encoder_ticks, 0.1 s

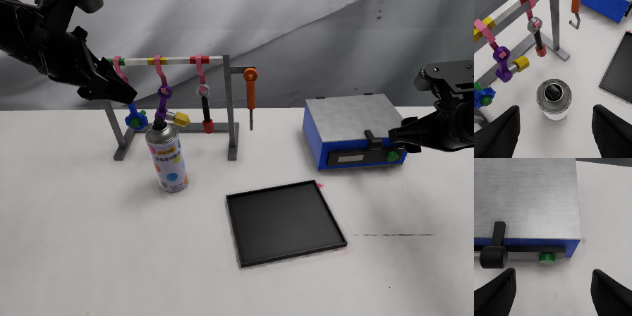R joints -3 96 -56 12 13 -17, 439 -305 123, 65 3 -76, 7 -100 2, 60. L joints -5 99 -88 -29 58 55, 424 181 257, 46 -43 -78, -74 -67 -6, 59. Camera 16 -12 480, 73 4 -68, 1 -100 -5
2016,3138,1406,2184,2199,1849,60,1992,3169,1051,1721,2703,2675,59

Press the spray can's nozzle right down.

2013,3117,1396,2184,2200,1852,60,1996,3160,1064,1720,2703,2677,60
